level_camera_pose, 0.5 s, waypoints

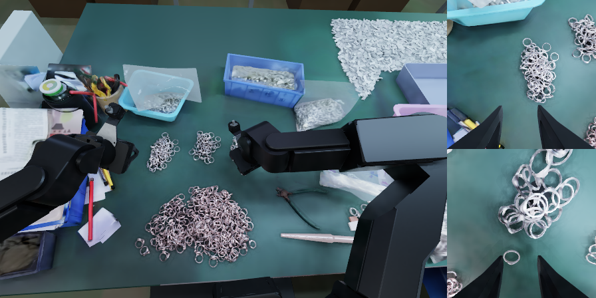R 100 559 239, 0 100 2, 87 -1 49, 37. L -215 477 240, 18 85 49, 94 0 -34, 37. Base. Camera 583, 5 88 47, 100 -6 0
R525640310500600502587499549037 L446619310518585549594500466037 B500500500

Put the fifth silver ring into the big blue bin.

R524640308500600502586499551038 L446620310517586548594500467038
